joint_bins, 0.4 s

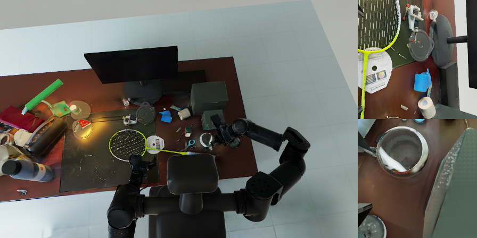R joints -52 -54 81 -103 -123 55 -57, 322 -212 82, 3 1 -100, 36 -93 0, 68. L joints 58 10 3 -144 7 30 -3, 254 221 131, 81 -13 -57, -15 -99 2, 107. Camera 28 37 1344, 33 -1 -94, -4 -100 0

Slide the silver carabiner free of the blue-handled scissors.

131 148 131 126 116 110 104 145 128 128 128 128 128 128 128 255
